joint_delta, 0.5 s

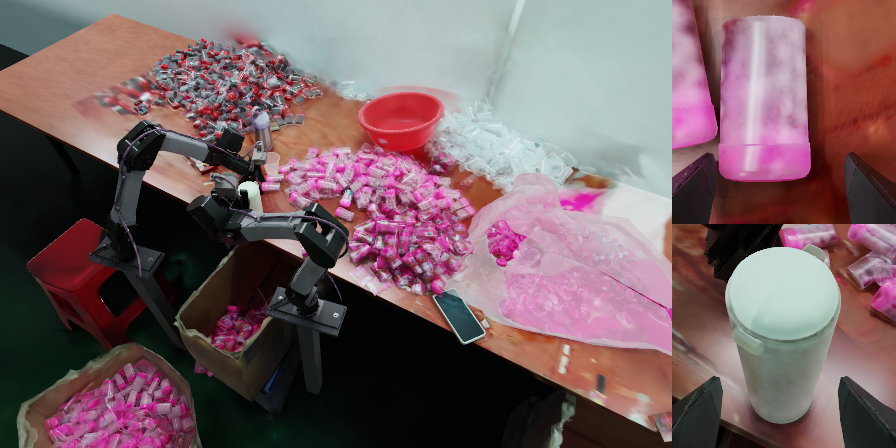R joints 87 69 45 -7 71 30, 172 -43 212, 96 22 -17, 22 -97 1, 49. L joints -26 122 77 -3 37 33, 410 18 21, 21 -77 -60, -96 -28 2, 54. Camera -550 -580 1155, 60 19 -78, 31 -95 0

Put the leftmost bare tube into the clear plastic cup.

R500500500500500500501 L500503500517492494501
